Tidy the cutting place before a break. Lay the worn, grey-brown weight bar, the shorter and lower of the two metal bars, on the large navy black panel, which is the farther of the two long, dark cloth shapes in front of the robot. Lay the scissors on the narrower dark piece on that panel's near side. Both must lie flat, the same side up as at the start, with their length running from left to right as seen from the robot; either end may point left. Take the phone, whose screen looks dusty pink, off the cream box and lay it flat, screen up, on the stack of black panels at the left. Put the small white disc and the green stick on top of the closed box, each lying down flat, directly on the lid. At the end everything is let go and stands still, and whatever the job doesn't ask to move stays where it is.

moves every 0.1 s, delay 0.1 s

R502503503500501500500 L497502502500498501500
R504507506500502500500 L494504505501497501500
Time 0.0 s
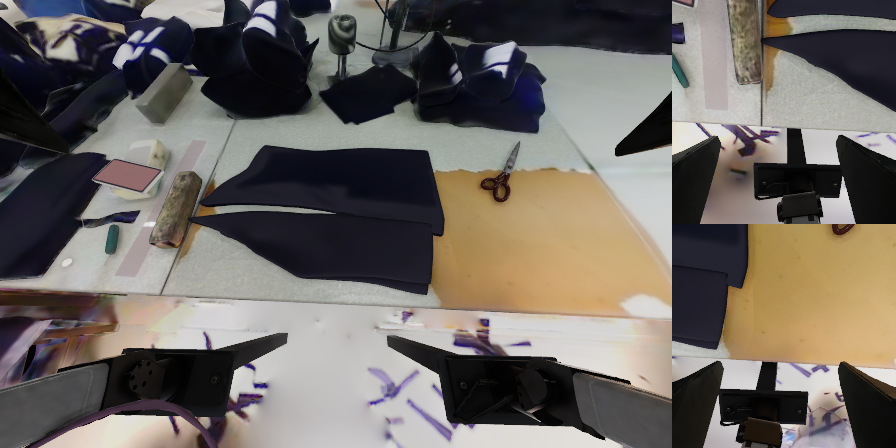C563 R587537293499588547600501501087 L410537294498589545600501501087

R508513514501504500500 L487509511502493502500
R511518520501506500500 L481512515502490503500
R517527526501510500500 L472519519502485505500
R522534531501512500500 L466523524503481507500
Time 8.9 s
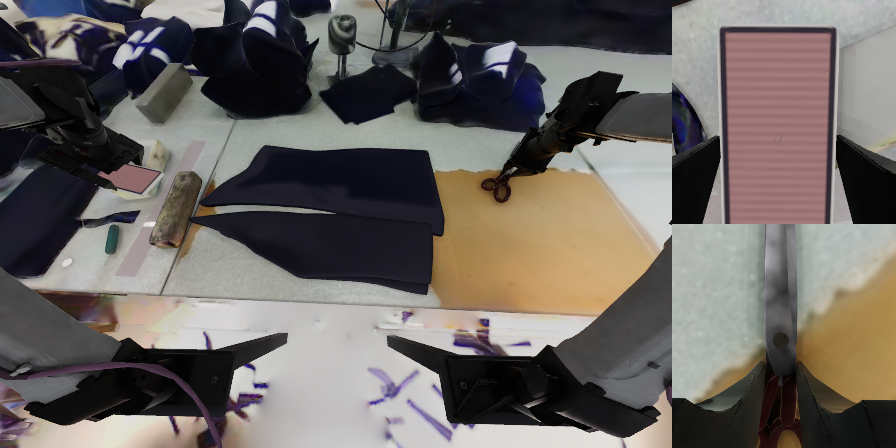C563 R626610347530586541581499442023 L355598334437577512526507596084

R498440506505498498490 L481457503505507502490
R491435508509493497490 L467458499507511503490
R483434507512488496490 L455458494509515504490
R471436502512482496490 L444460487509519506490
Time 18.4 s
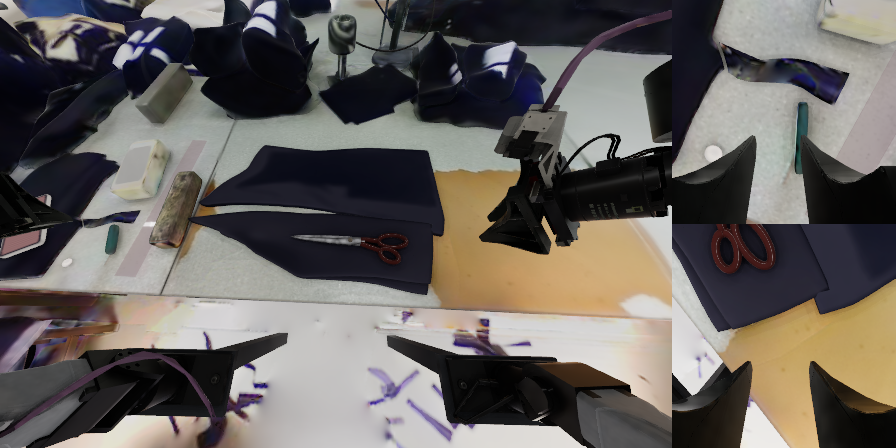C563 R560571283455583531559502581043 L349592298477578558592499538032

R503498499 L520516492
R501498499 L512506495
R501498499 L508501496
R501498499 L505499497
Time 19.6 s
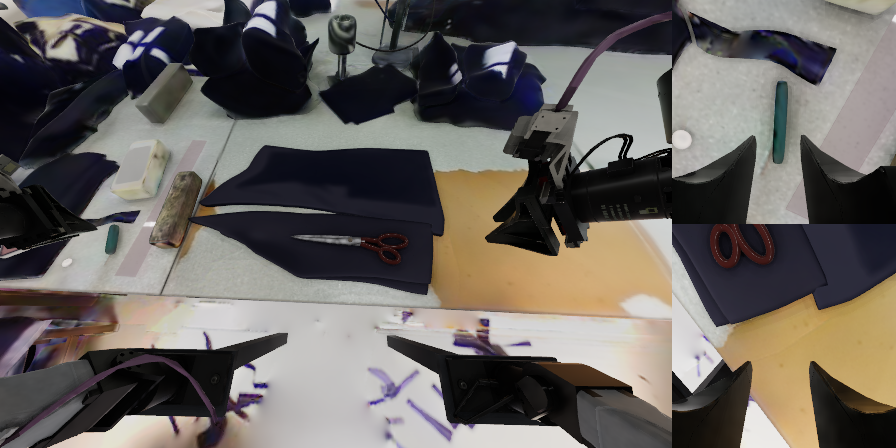C563 R561570283454583531558502581043 L355595295476579556592500540032

hold
L500504501500501500500
L500508501
L500518502500503499500
L501527502499505499500
L502532501498506498500
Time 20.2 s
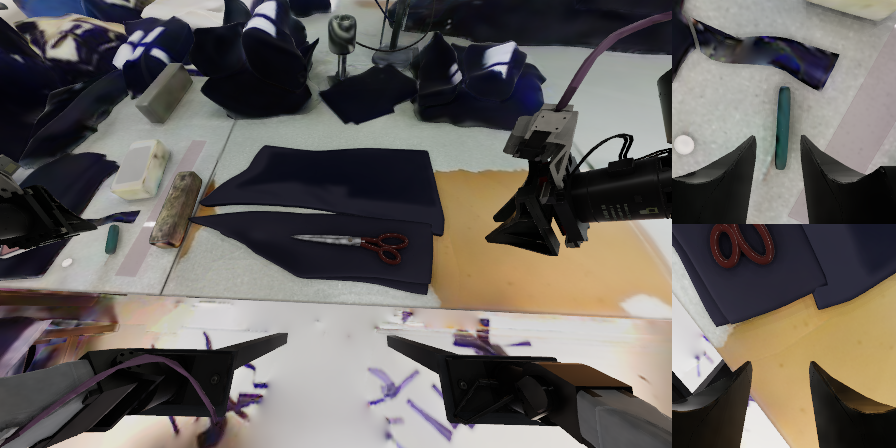C563 R561570283454583531558502581043 L353597297473576559592502539032

L505535499497505496500
L504531499497504496500
L503528499498504497500
L503526499498503497500
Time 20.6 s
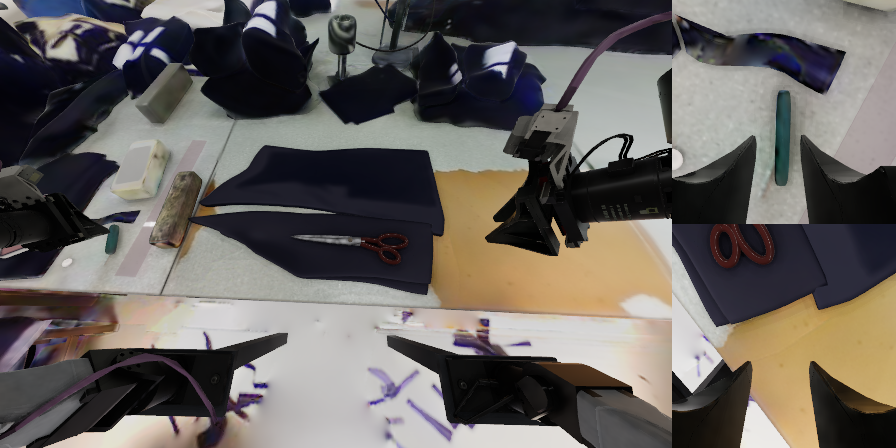C563 R561570283454583531558502581043 L353603297475577559593502537032

L504525498498503496500
L504520498498503496500
L504515498498502497500
L503512498498502497500
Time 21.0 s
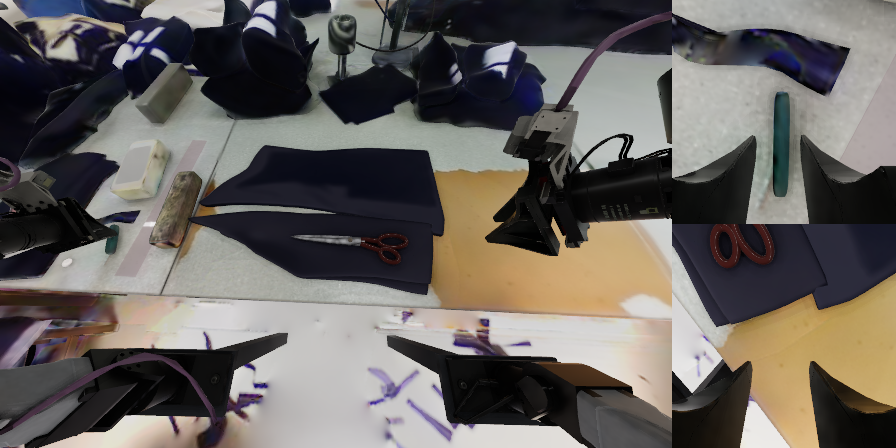C563 R561570283454583531558502581043 L354607297476577559593502536032

L503512498498502497500
L502512498498502497500
L503512498498502497500
L502509498498502498500
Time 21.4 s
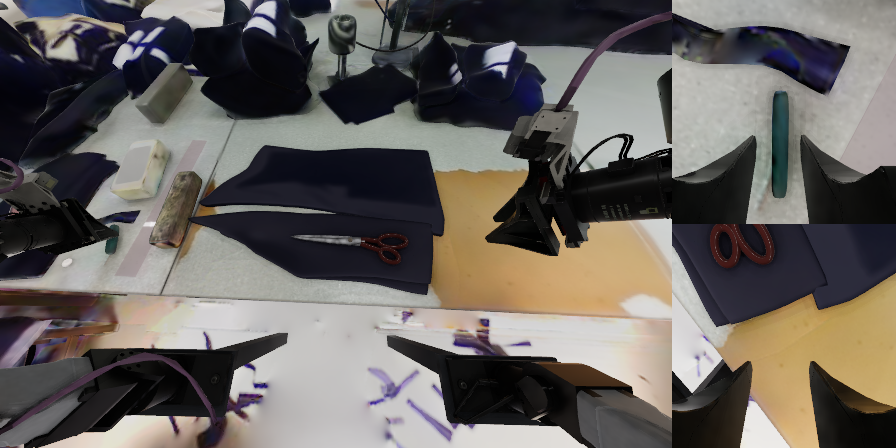C563 R561570283454583531558502581043 L354608297477578558593501536032

L501505499
L500502499
hold
hold
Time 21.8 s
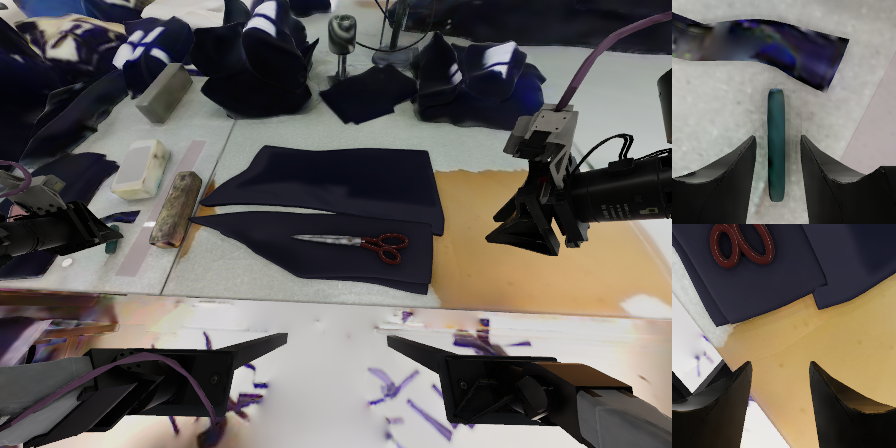C563 R561570283454583531558502581043 L355610297479579558594500534032

hold
hold
L499499501501499500468
L499499501501500500468
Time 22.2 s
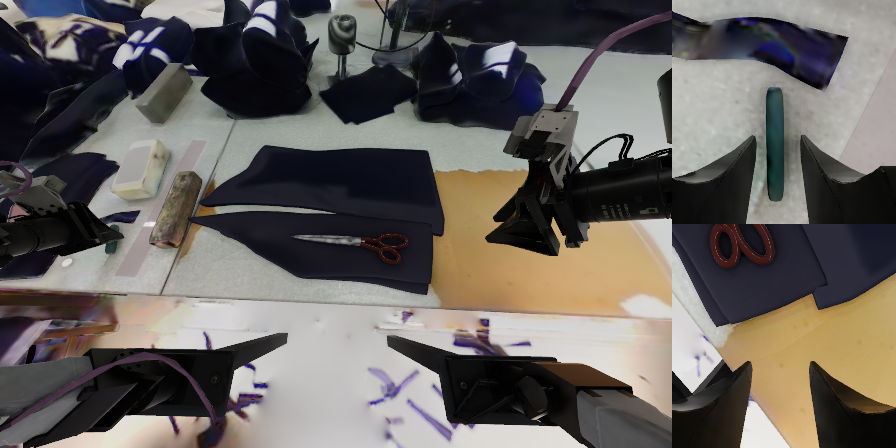C563 R561570283454583531558502581043 L355610297479579558594500534023

L499499501501500500487
L499499501500500500489
L499499501500500500489
L499499501500499500489
L499495501
L499490500
L498478500
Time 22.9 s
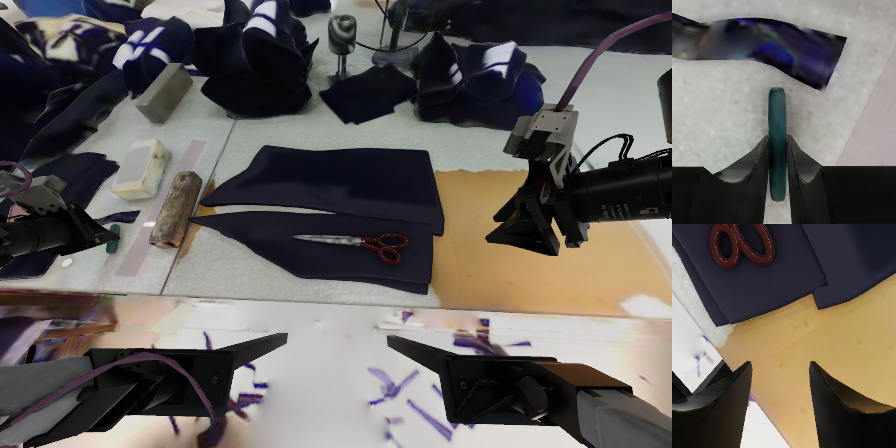C563 R561570283454583531558502581043 L355610297480579557594500533012

L497465501
L495452503503499503490
L490440508505499506490
L489436511506499507490
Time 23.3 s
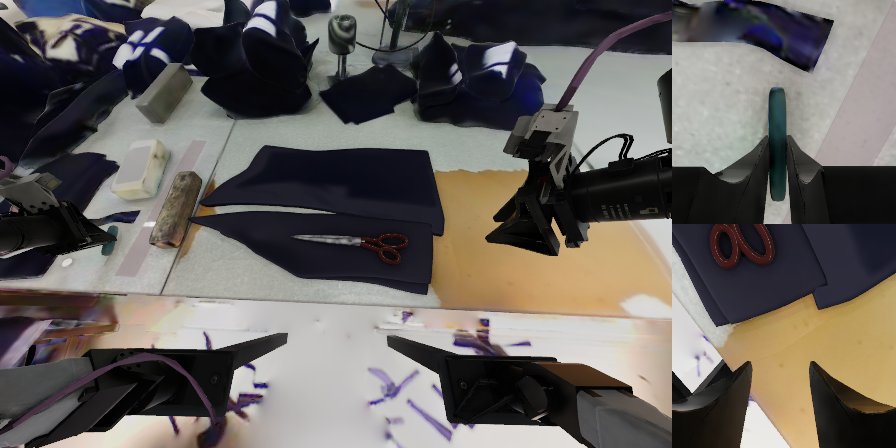C563 R561570283454583531558502581043 L357603295484583554594496534012

L490438511506499507490
L491447517505499506490
L491455523505499505490
L493466538504499505490
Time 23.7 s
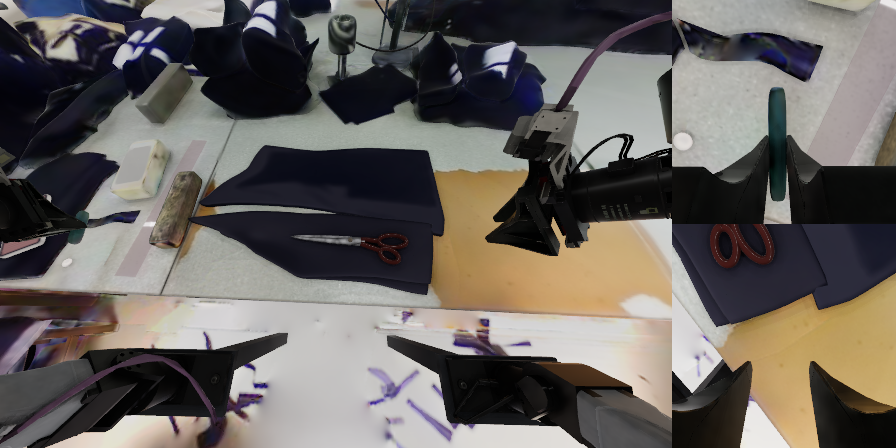C563 R561570283454583531558502581043 L355589299482581556594498533012

L495478548502499503490
L496491556
L495496558500497500490
L494494557500496501490
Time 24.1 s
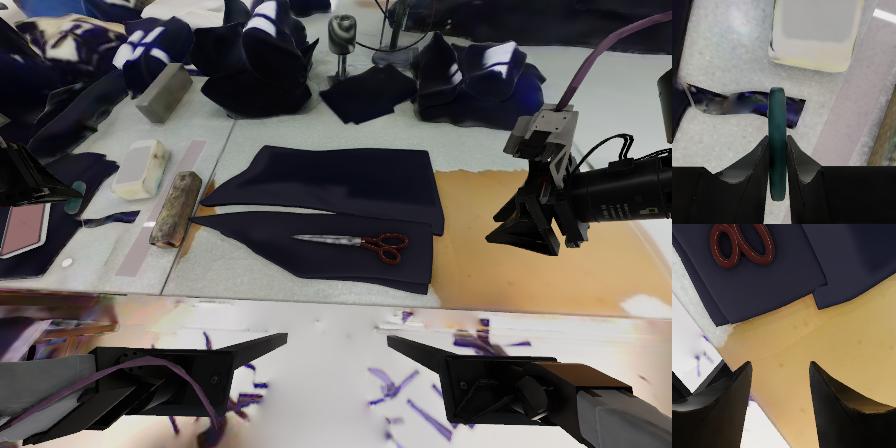C563 R561570283454583531558502581043 L354585316482580558595499530012

L494491556501496502490
L494490552501496502490
L494491549501496502490
L494492544501496502490
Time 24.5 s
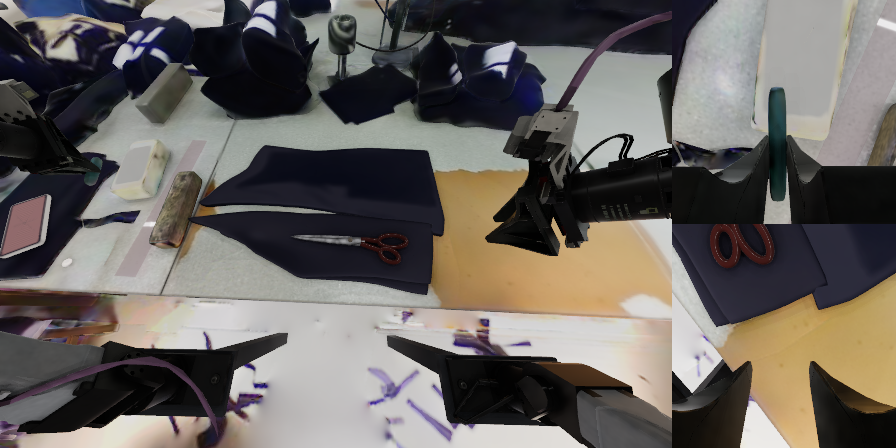C563 R561570283454583531558502581043 L352585334483580558595499531012

L495493542501496502490
L496493539501496502490
L496494537501497502490
L497496533501497502490
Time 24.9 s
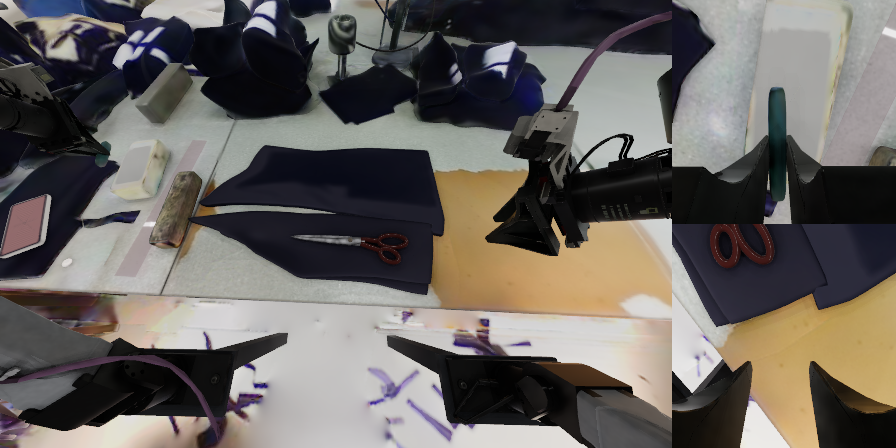C563 R561570283454583531558502581043 L351585345482580557595499531012

L497498531501497502490
L498501527501497502490
L498503524501498502490
L499509517501498502490
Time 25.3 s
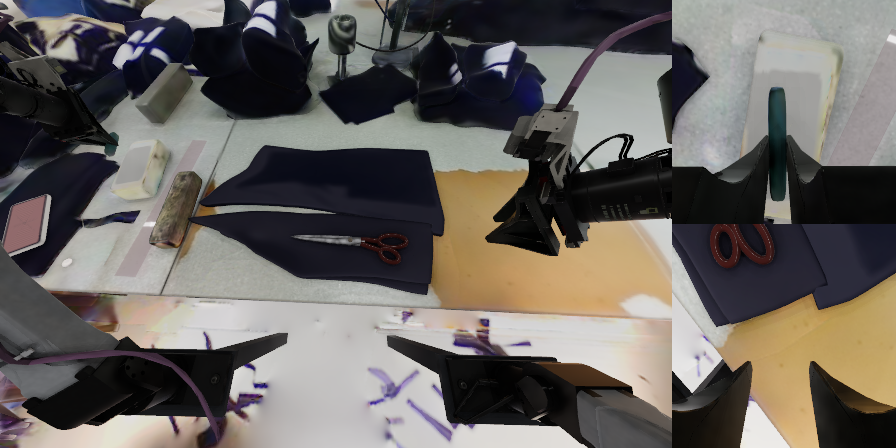C563 R561570283454583531558502581043 L350586355482580557595499532012

L499513512501498502490
L500516507501498502490
L502522502
L504525498497498500490
